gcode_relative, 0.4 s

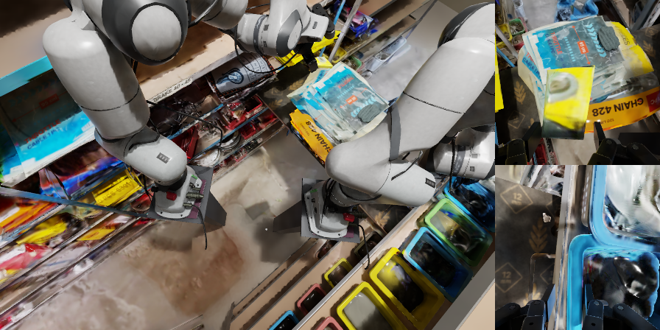R 128 -807 60, -21 -46 -86, -55 -67 49, 37. L 478 -166 255, 21 -45 -87, -90 -43 1, 63. Camera -189 5 887, 33 3 -94, 12 -99 1

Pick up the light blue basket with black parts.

T1 G91 G1 X0.0 Y0.4 Z-0.1 A0.0 B-0.4 C-0.1 S0.0
T2 G91 G1 X0.0 Y0.0 Z0.0 A0.0 B0.0 C0.0 S23.5
